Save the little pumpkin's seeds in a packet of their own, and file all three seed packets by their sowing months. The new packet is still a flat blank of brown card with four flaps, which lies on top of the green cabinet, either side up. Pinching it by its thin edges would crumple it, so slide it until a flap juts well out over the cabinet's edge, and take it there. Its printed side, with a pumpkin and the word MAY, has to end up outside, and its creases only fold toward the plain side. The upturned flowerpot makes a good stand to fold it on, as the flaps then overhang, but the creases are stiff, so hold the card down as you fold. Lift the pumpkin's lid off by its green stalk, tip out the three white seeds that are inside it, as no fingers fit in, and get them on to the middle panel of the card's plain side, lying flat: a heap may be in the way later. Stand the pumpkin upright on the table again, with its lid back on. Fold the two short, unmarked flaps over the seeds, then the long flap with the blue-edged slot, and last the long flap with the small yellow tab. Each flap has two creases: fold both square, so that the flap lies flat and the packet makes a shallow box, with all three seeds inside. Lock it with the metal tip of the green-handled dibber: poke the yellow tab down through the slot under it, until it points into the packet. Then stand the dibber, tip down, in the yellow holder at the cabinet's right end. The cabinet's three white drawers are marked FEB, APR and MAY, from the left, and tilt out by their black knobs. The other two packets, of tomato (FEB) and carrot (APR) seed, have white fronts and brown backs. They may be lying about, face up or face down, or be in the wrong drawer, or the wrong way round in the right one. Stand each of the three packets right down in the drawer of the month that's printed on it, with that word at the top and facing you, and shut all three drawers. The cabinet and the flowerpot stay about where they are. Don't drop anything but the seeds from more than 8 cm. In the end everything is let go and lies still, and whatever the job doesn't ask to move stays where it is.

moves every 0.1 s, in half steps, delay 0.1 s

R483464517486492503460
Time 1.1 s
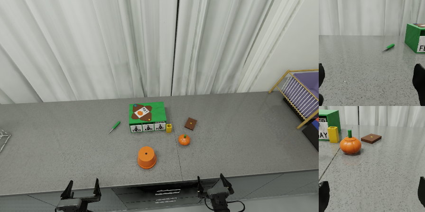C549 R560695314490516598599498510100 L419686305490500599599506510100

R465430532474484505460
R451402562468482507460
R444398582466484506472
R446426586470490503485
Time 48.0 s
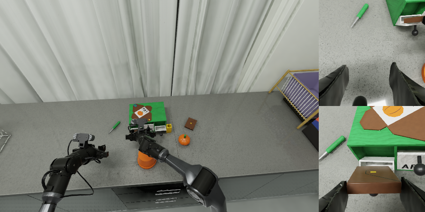C549 R471688370468564570595522523058 L431672339512571569599494489045

R509524516500502496490
R501518514500504492490
R499520512498508490490
R495524514501514484490
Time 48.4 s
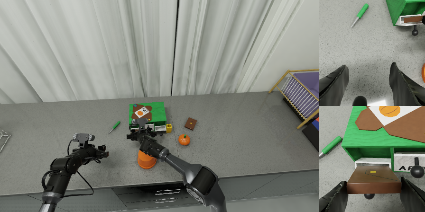C549 R472690372469564570595521523058 L431672339512571569599494489045

R491526514503518478490
R491524514503518478490
R495522512503516480490
R496518510503514484490
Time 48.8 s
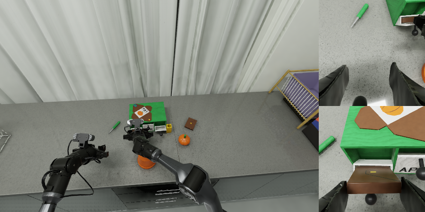C549 R469692373480565573598511517058 L431672339512571569599494489045

R496516510503512486490
R496514510505512486490
R500512508503510488490
R504508504502508492490
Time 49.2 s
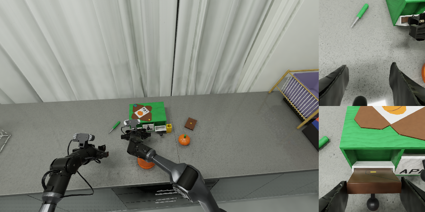C549 R467695375488565575599505512058 L431672339512571569599494489045

R506504502502506494490
R506502502502504496490
R506502502
R506502502
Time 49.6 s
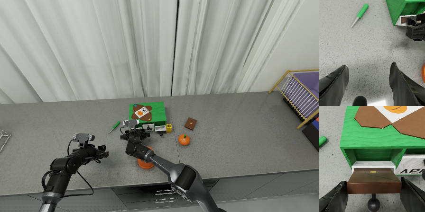C549 R467695375489565576599503511058 L431672339512571569599494489045

R506502502
R506500502
R506500502
R506500502
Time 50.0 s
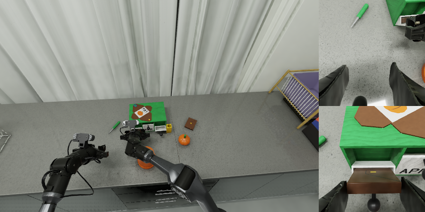C549 R467695375491564576599502510058 L431672339512571569599494489045

hold
hold
R502500500500500500514
R502500500500500500511
